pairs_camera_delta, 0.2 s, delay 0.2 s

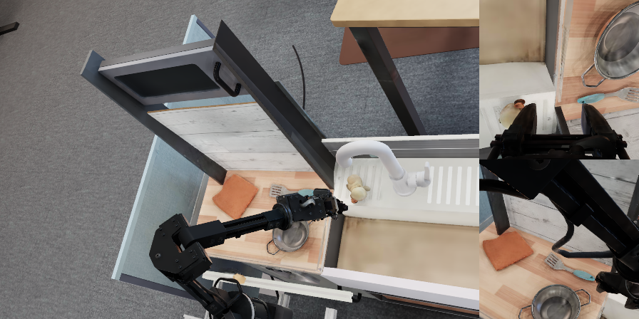R 188 103 932, 31 10 95, -95 -3 31, 48. Camera 913, -52 -41 -75

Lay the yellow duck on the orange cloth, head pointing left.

position x=+47 y=-6 z=-18 rotation rx=+0.4 ry=+2.0 rz=-28.0 grip=+1
